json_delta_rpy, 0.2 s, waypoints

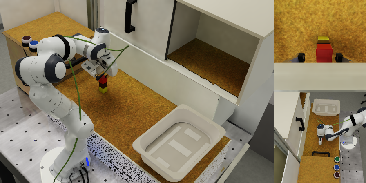R 175 -354 129, 2 1 -100, -100 0 -2, 64. Camera -886 638 1258, 47 -59 -65, -74 -67 6

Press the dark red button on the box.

{"arm": {"position": {"x": 37.5, "y": 24.3, "z": 62.7}, "rotation": {"roll": -0.5, "pitch": 0.4, "yaw": -0.2}, "grip": 0.81}}
